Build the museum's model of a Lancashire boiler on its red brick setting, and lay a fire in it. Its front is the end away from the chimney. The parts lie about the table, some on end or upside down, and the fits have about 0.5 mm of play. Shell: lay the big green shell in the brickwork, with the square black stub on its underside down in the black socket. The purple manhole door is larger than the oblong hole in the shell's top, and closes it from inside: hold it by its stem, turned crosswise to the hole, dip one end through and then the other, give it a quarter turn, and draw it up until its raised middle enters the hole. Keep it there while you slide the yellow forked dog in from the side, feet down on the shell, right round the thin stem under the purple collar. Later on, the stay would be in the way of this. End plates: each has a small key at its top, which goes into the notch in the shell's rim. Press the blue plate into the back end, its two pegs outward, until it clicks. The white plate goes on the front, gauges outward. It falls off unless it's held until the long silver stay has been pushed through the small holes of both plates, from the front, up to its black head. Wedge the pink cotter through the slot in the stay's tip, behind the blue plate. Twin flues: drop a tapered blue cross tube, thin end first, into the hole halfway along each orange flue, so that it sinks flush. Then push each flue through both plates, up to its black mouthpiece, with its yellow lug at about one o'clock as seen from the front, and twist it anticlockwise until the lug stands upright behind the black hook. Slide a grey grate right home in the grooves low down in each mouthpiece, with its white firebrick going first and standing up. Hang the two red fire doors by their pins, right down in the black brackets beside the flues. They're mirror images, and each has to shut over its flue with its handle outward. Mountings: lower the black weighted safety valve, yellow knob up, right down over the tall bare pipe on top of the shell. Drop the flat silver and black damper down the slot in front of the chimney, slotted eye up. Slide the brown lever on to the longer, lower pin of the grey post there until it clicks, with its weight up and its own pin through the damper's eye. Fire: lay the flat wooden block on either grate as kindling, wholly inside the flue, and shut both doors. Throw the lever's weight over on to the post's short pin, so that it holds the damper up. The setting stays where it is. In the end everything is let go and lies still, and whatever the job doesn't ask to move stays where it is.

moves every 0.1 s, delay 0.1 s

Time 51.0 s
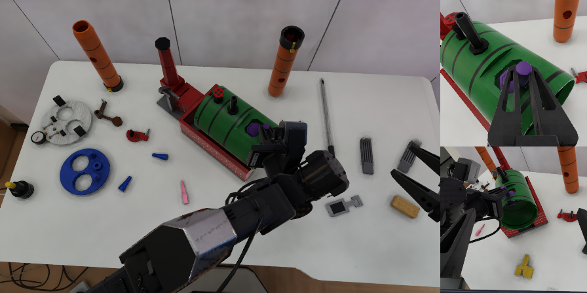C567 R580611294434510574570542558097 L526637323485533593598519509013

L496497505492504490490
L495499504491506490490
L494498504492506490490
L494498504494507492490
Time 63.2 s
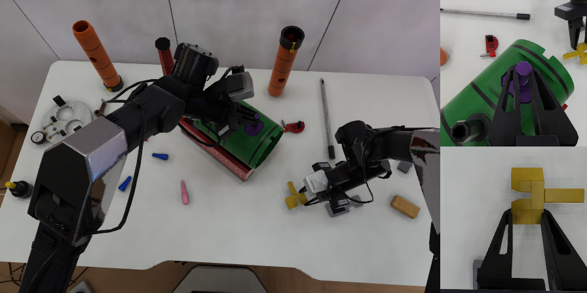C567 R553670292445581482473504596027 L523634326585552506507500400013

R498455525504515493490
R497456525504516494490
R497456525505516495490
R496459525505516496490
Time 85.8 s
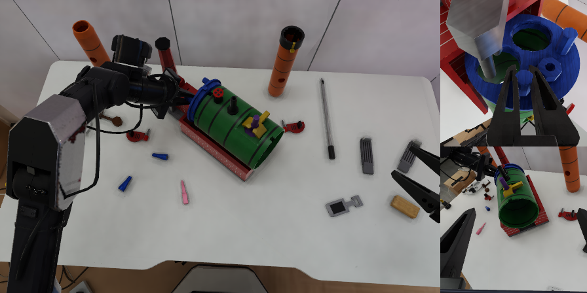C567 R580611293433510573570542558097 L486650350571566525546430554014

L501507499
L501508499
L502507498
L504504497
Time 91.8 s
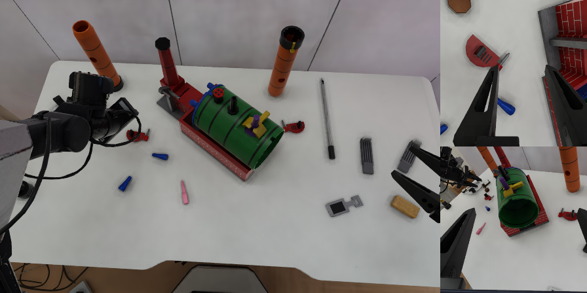C567 R580611293433510573570542558097 L444657340510583555577459548045

L472508493501495511500
L463508493502494516500
L471507493500495511500
L471508493500495511500
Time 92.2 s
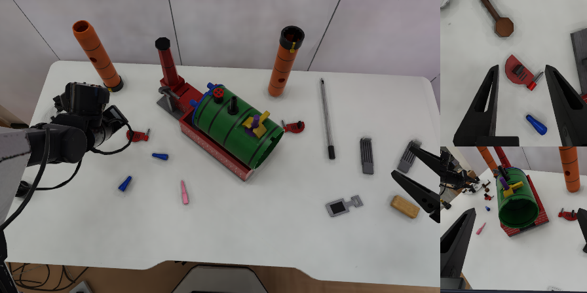C567 R580611293433510573570542558097 L434659338493581558581471551045

L464510493501494516500
L472510492499494511500
L474510493498495510500
L471510494499495512500
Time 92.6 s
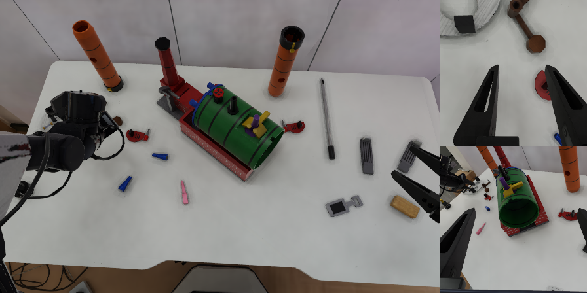C567 R580611293433510573570542558097 L425661336477577559582482555045

L470512493498494512500
L479510494498495507500
L483509497498497505500
L483509499498497505500
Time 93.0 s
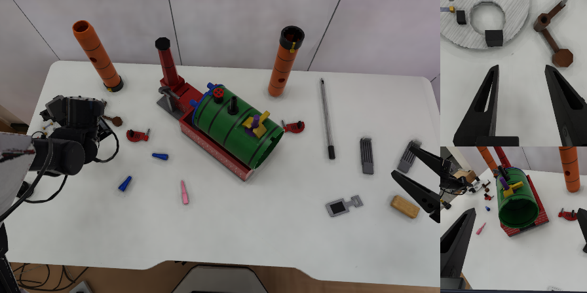C567 R580611293433510573570542558097 L417663336465573558581492558045

L483511499498497504500
L485510499498497504500
L485507499499497504500
L487507499499497503500
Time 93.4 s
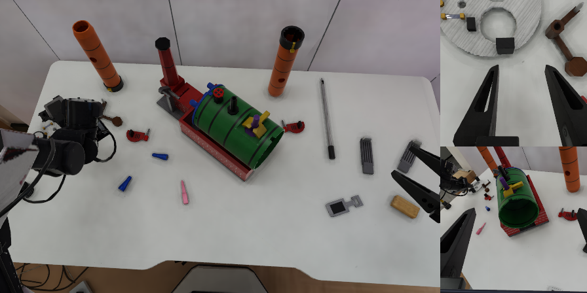C567 R580611293433510573570542558097 L414666336460572557580496560045

L487507499499497503500
L486508499498498503500
L488506498498498502500
L490504497499498502500
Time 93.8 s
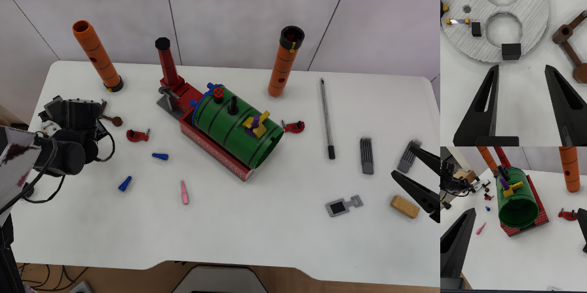C567 R580611293433510573570542558097 L411668337458571557579499561045

L493502498
L494503497
L494503497
L494503497
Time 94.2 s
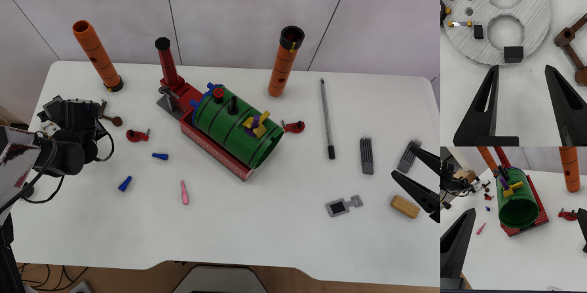C567 R580611293433510573570542558097 L411667337457570557579499561045

L495503498
L497502499
L498501499
hold
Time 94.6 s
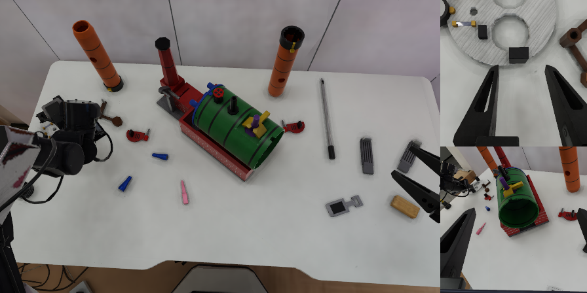C567 R580611293433510573570542558097 L410668337456570556579500562045

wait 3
L496506504
L492511508499499499500
L490516510
L490515511
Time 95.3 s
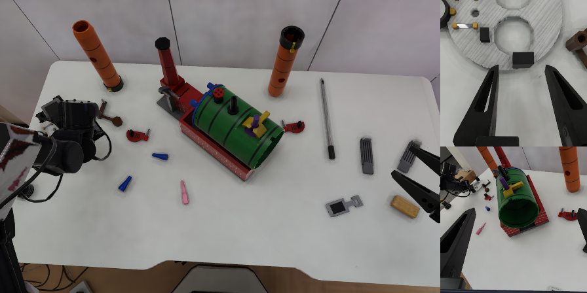C567 R580611293433510573570542558097 L407671338455571555578501563045

L493512509
L494509508
L498504506
L499502504
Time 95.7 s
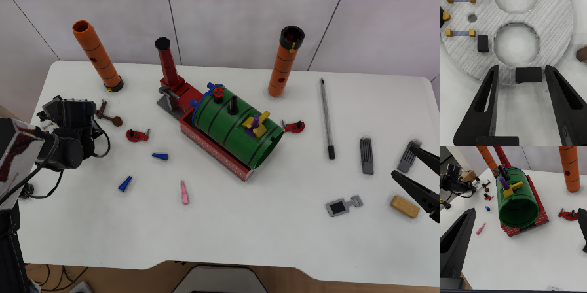C567 R580611293433510573570542558097 L405675341455571554578501563045

L501500502501501500460
L501499502501501500460
L501500501501500500469
L500500500500500500481
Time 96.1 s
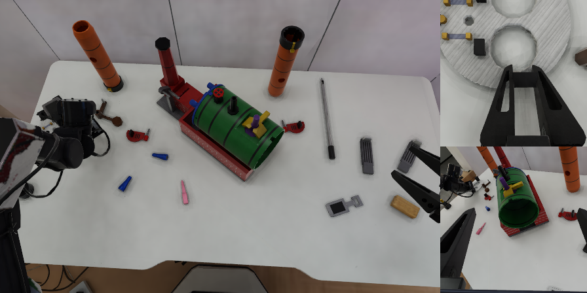C567 R580611293433510573570542558097 L404675342455571555578501563020

L501500501500500500481
L500500501500500500481
L502492500
L503483500500501500490
L509480497501504502490
L515478497503507505490
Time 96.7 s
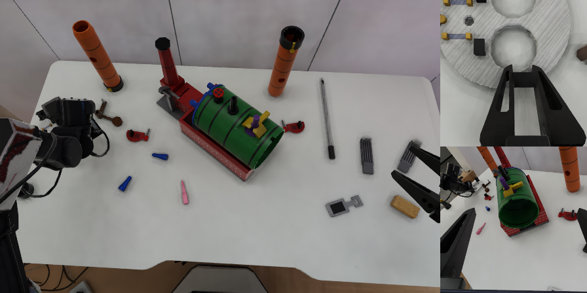C567 R580611293433510573570542558097 L405674340456572554579502562020

L526479492502511507490
L532480488502513508490
L524483491502510506490
L524484491502510506490
